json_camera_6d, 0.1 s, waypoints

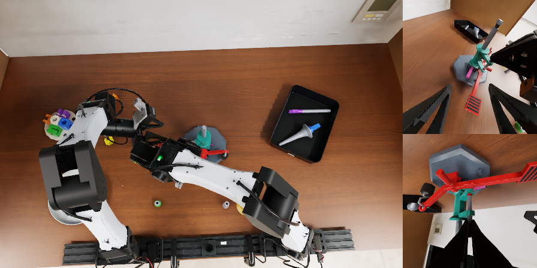R -31 30 815, 28 -33 90, -92 -37 16, 7. L -129 -6 840, 88 10 46, 24 74 -62, 63. Camera 903, 0 -37 -93
{"right": {"position": [-0.031, 0.030, 0.815], "rotation": [-0.279, 0.870, 0.406, -0.917, -0.367, 0.155], "gripper": 0.007}, "left": {"position": [-0.129, -0.006, 0.840], "rotation": [0.401, -0.662, -0.633, 0.241, 0.743, -0.625], "gripper": 0.063}}

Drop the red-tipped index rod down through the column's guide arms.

{"right": {"position": [-0.033, 0.030, 0.816], "rotation": [-0.280, 0.869, 0.409, -0.914, -0.372, 0.163], "gripper": 0.000}, "left": {"position": [-0.129, -0.007, 0.839], "rotation": [0.398, -0.671, -0.625, 0.245, 0.735, -0.633], "gripper": 0.064}}
